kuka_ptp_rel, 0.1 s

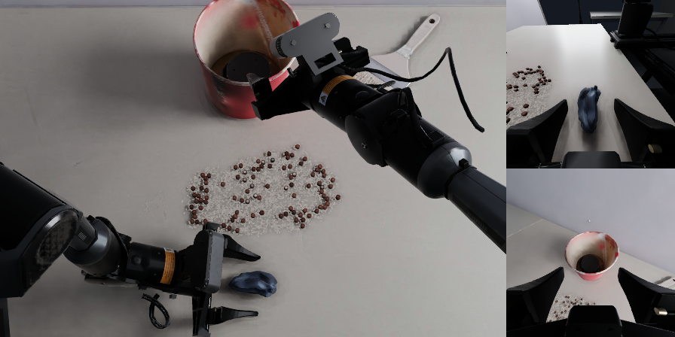R joints 30 98 -66 0 7 0, 425 -48 218, 71 43 -56, 51 -86 0, 93. L joints -32 122 -28 62 -61 -2, 165 3 23, -5 -87 -48, -100 6 0, 77. Camera -2 -8 850, 40 1 -92, 0 -100 -1

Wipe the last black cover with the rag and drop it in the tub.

R: GRIP(94.0)
L: PTP_REL {A1 0.01, A2 -3.06, A3 0.14, A4 1.39, A5 1.25, A6 -3.00}
L: GRIP(78.5)
